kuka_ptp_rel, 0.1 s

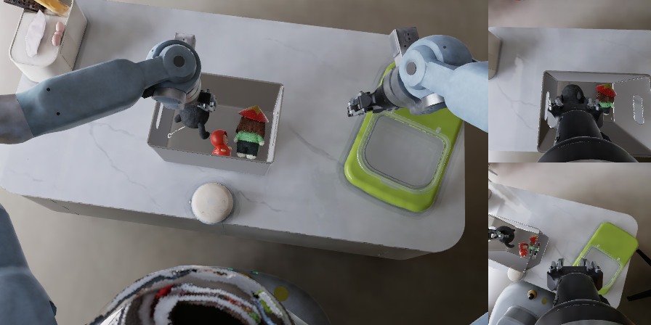R joints 64 52 -118 96 140 -38 16, 515 -216 198, 16 13 -98, 31 -95 -8, 55. L joints -15 -50 63 -91 -144 30 -67, 517 155 98, 19 0 -98, 1 -100 0, 66. Camera 98 -18 1078, 29 4 -96, 14 -99 0

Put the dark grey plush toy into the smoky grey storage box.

R: GRIP(55.9)
L: PTP_REL {A1 0.66, A2 -0.41, A3 0.31, A4 0.85, A5 0.93, A6 -0.07, A7 0.87}
L: GRIP(25.6)
